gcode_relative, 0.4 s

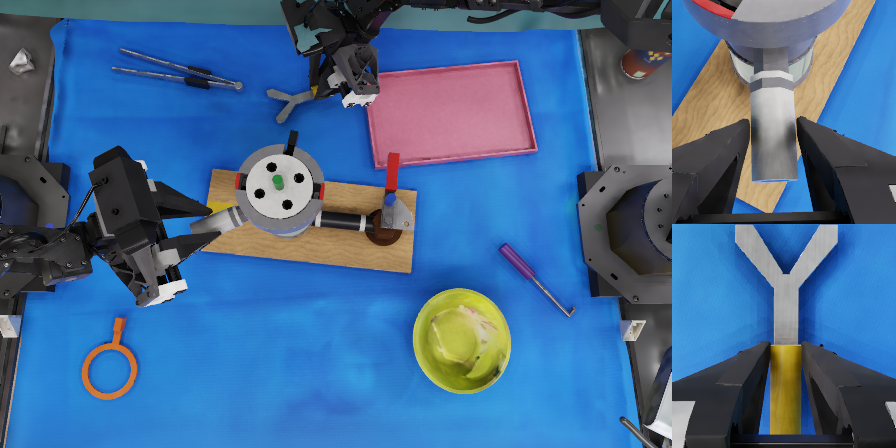R 223 16 27, -18 47 -87, 94 35 0, 17. L -19 144 139, 28 -68 -68, -92 -38 0, 24. Camera -129 7 668, 21 -3 -98, 1 -100 3

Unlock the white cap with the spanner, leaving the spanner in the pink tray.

T1 G91 G1 X-0.3 Y-0.3 Z0.0 A0.0 B0.0 C0.0 S0.0
T2 G91 G1 X0.0 Y0.0 Z0.0 A0.0 B0.0 C0.0 S0.0
